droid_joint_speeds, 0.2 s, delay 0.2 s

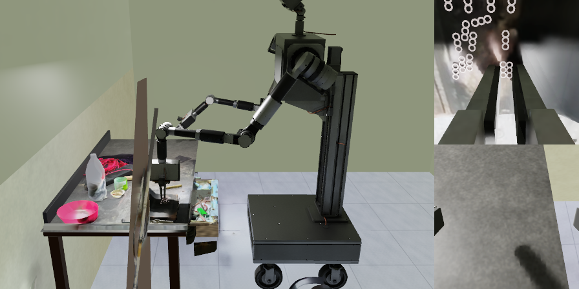R joints 111 -78 -88 -78 15 51 -6, 716 -412 73, 74 0 -67, 0 -100 0, 82. L joints -123 -95 103 -59 -3 91 -105, 693 363 29, 2 -1 -100, 100 4 2, 7. Torso joints 530. Base. Camera 441 2038 881, 1 -94 -34, -100 -1 0

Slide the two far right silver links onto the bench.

[0.00, 0.00, 0.00, 0.00, 0.00, 0.00, 0.00, 0.00, 0.00, 0.00, 0.00, -0.03, 0.00, 0.01, 0.00, 0.95, 0.000, 0.000, 0.000, 0.00]
